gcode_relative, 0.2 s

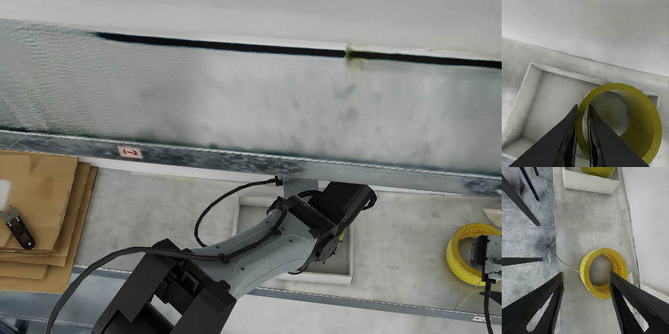R 335 -278 76, 27 49 -83, 96 -9 26, 63. L 407 20 48, 52 18 -84, 26 -97 -4, 16. Camera -5 10 899, 52 9 -85, 10 -99 -5

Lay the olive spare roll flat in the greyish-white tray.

T1 G91 G1 X0.0 Y0.0 Z0.0 A0.0 B0.0 C0.0 S64.1
T2 G91 G1 X3.2 Y-3.6 Z-2.5 A0.0 B0.0 C0.0 S0.0
